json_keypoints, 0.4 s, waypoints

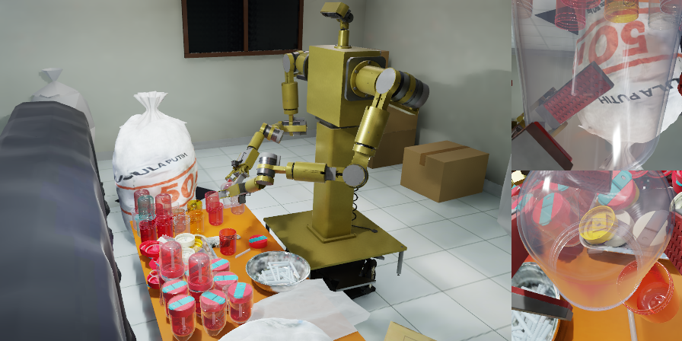R 488 2 283, 63 58 -52, 36 -81 -46, 68. L 496 19 264, 10 -87 -48, 99 11 0, 81. Camera 989 1675 997, -32 -88 -34, -94 34 0
{"right": {"points": [413.0, -67.5, 345.2, 472.5, 37.5, 302.9, 504.5, -34.0, 262.4]}, "left": {"points": [484.3, 124.2, 321.3, 546.4, 25.1, 264.0, 445.7, 13.8, 263.9]}}

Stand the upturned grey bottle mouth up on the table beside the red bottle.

{"right": {"points": [411.8, -57.7, 351.1, 472.4, 44.9, 307.6, 501.9, -21.8, 269.3]}, "left": {"points": [484.3, 124.2, 321.2, 538.4, 24.2, 263.9, 453.9, 14.8, 263.7]}}
